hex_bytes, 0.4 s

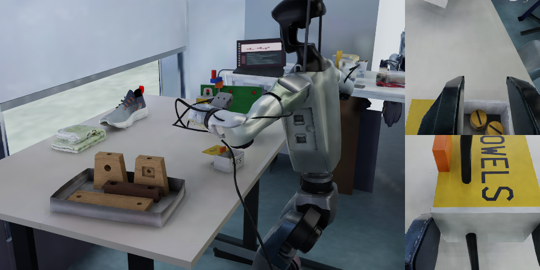R 197 479 1538, -68 60 -42, -68 -30 66, 56. L 87 437 1297, 55 48 68, 79 -3 -62, 24. Camera 549, 0 33 94, 100 0 0

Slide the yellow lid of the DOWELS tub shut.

7DB91E7765ED6B46F6D2167075F6EC7C980C81CBA0
